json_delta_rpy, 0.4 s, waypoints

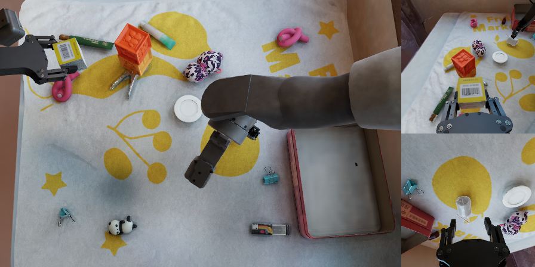R 374 -86 81, 21 -11 -97, 54 84 2, 57. L 481 247 169, 33 -77 -54, -93 -35 -7, 44. Camera 154 9 846, 25 -3 -97, -1 -100 2

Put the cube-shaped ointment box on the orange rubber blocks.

{"right": {"position": {"x": -6.2, "y": -9.3, "z": -3.1}, "rotation": {"roll": -1.9, "pitch": -0.4, "yaw": 3.4}, "grip": 0.78}, "left": {"position": {"x": 4.3, "y": 2.0, "z": 5.9}, "rotation": {"roll": -3.6, "pitch": 2.4, "yaw": 3.5}, "grip": 0.51}}
